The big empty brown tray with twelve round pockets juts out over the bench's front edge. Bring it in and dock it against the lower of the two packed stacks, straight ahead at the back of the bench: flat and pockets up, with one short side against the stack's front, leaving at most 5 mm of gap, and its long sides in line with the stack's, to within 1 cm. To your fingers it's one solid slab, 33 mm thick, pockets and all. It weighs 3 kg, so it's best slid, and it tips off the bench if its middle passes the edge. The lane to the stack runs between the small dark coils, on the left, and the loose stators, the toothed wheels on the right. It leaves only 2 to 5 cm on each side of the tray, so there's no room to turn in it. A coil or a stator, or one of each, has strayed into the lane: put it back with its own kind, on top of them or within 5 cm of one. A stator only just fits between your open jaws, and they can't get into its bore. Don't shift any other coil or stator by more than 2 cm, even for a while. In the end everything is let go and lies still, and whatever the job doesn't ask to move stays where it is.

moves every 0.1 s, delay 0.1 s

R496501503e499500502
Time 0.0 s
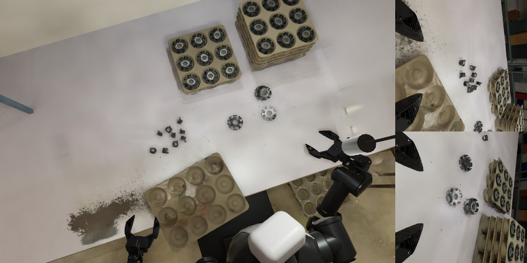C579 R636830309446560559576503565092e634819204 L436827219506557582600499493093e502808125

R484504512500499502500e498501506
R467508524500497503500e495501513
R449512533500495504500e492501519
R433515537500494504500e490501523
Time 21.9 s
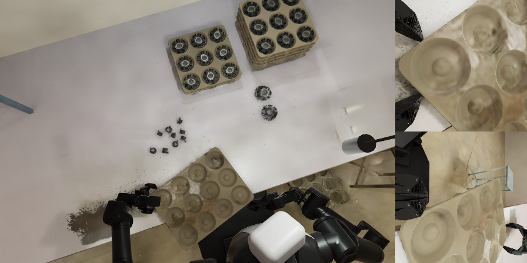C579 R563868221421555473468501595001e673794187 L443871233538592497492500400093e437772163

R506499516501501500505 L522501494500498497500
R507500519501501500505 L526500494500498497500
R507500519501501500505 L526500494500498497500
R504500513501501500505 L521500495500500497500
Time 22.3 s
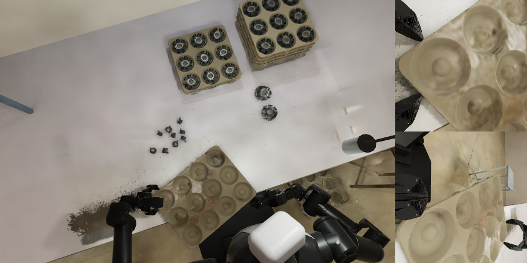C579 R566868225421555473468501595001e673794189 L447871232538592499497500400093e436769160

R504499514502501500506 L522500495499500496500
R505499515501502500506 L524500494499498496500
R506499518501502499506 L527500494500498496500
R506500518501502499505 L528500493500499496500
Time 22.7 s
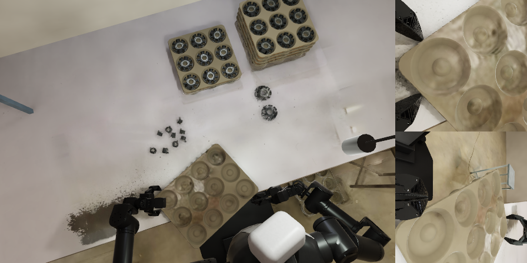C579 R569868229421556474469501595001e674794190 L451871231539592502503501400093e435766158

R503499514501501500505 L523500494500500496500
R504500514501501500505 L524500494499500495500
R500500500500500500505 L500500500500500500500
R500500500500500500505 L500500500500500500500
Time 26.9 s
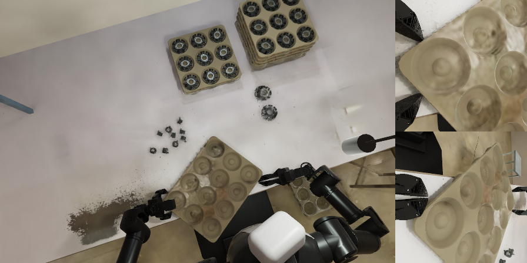C579 R579868254422560480476501597001e673795201 L461871228539591510522501402093e434757154

R501497512501501500506 L513498497500500498500
R501496512501501500505 L514498496500499497500
R501496512501502500505 L515498497500500497500
R501497510501502500505 L515498497500500497500
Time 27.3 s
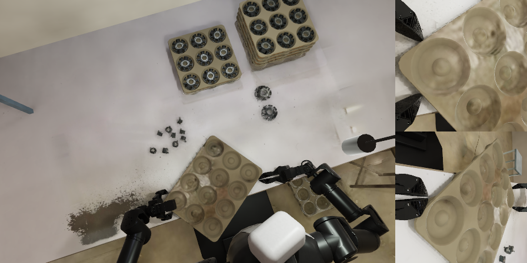C579 R580867257423560481476501597001e673796202 L462871228539591511524501403093e434756154

R501497510501501500505 L516498497500500497500
R501497510501501500505 L516498497500501497500
R501497509501501500505 L516498497500501496500
R501497508501501500505 L516498497500501496500
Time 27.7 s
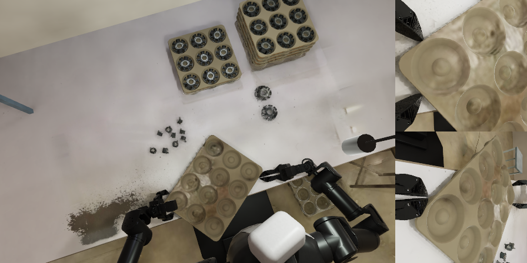C579 R581867259423561481477501597001e673796203 L464871228539591512526501403093e434755154

R501497507501501500505 L515498498500501497500
R500498506501501500505 L515498498500501497500
R500498507501501500505 L515498498500501497500
R500498507501501500505 L516498498500501496500
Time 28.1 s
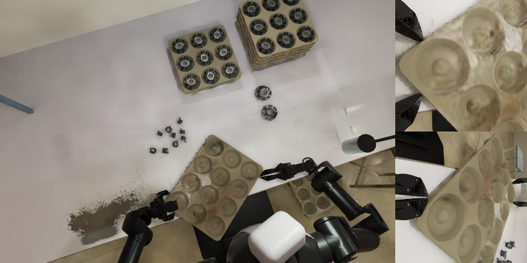C579 R581866261423561482478500597001e673796204 L465870227540591512527501404093e434754154

R501498507501501500505 L516498497500501496500
R501498507501501500505 L516498497500501496500
R501498507500501500505 L517498497500501497500
R501498508500501500505 L517498497500501497500
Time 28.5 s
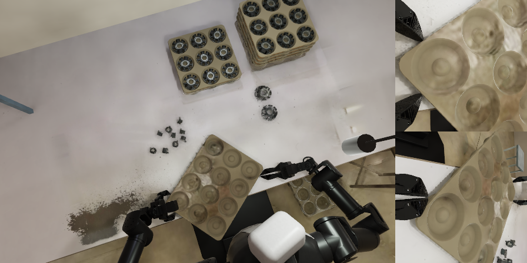C579 R582866262423562482478501598001e673796204 L466870227540591513528501404093e434754154

R500499508501501500505 L517498498500501496500
R500499507501501500505 L516498498500501496500
R500499505501501500505 L516498498500501496500
R499499504501501500505 L515498498500501497500
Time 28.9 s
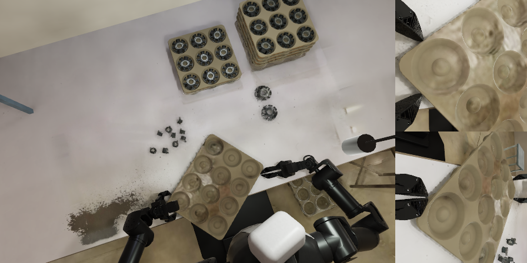C579 R582866264423562483479501598001e673796205 L467870227541590513529501404093e434754154

R499499503501501500505 L514498498500501497500
R499499502501500500505 L514498498500501497500
R499498502501500500505 L514498498500502497500
R499498502501500500505 L513498498500502497500
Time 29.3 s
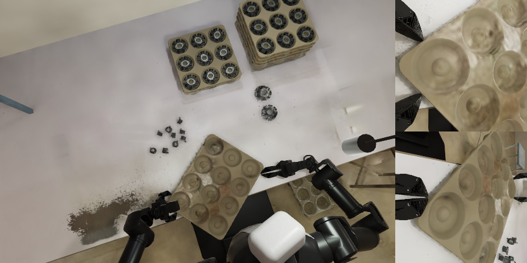C579 R583866264424562483479500598001e673796205 L467870227541590513529501404093e434754154

R498499502500500501505 L513498498500502497500
R498499502500501501505 L513498498500502497500
R499499501500501500505 L513498498500502497500
R499499501501500500505 L513498498500502497500
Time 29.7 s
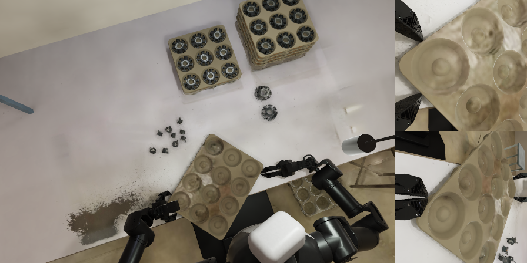C579 R583866264424562483479501598001e673796205 L467870227541590513529501404093e434754154

R499499501501500501505 L513498498500502497500
R499499501500500501505 L513498498500502497500
R499499501500501500505 L513498498500502497500
R499499501500500500506 L513498498500502497500
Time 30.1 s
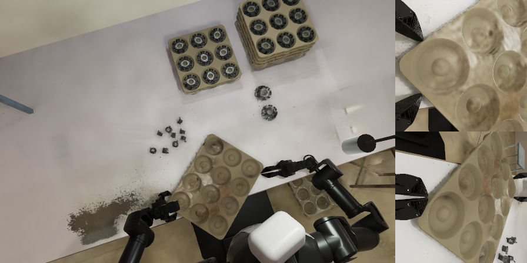C579 R583866264424562483479500598001e673796205 L467870227541590513529501404093e434754154

R499499500501500500506 L513498498500502497500
R499499500501500501505 L513498498500502497500
R499499500500500501505 L513498498500502497500
R499499501500500500505 L513498498500502497500
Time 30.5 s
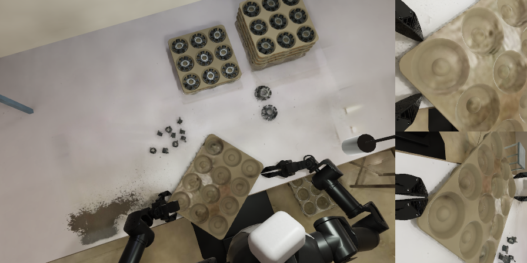C579 R582866264423562484479500598001e673796205 L467870227541590513529501404093e434754154

R499499501500500500505 L513498498500502497500
R499499500500500500505 L513498498500502497500
R499499500501499500505 L513498498500502497500
R500499504501500500505 L516498498500501496500
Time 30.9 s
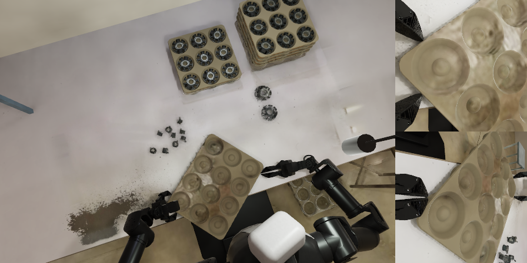C579 R582866264424562484480500598001e673796205 L467870227541590513529501404093e434754154

R501499507501500500505 L519498498500500496500
R503499511500501499505 L523498497501500495500
R504499513500501499505 L525498496501500495500
R504499514501501499505 L527498495501499495500
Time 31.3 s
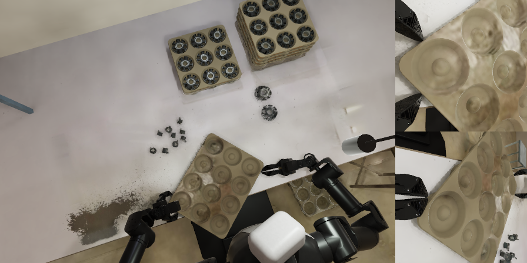C579 R583866267424563485481500598001e673796207 L469870227542590515531501405093e434753153

R504500514501502498505 L528498494500499494500
R503500509500501499505 L524498495500500495500
R502499510500501499506 L524498496500500495500
R503499513501501499506 L526498495500500495500
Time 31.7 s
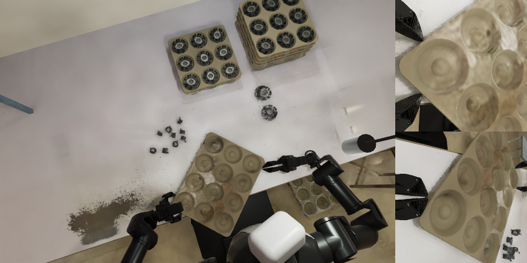C579 R585866272425565487483500598001e673796209 L473870226543589517534502406093e434752153

R502499510501501499505 L524498495500500495500
R502500510500501499505 L525498495500500495500
R500500500500500500505 L500500500500500500500
R500500500500500500505 L500500500500500500500
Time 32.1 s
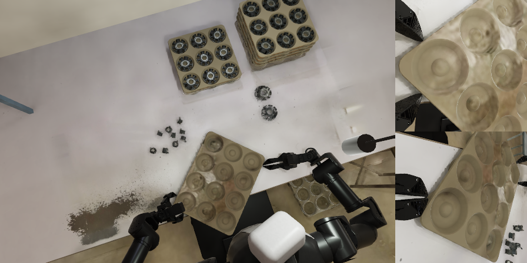C579 R586866276426566488484500599001e672796210 L475870226544588519536502407093e434752153

R500500498500500500505
R500501499499500500505
R500501499500499500505
R500500499500499500505
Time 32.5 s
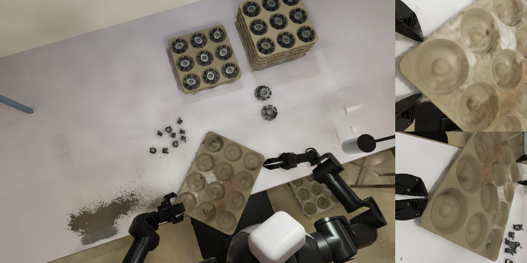C579 R586866276426566488484500599001e672796210 L476870226544588519536502407093e434752153

R500500499500500500505
R500500499500500500505
R500503497500500500505 L500502501501502497500
R499505496500500500505 L501503502502504493500
R499507494499500499505 L500505501501504492500
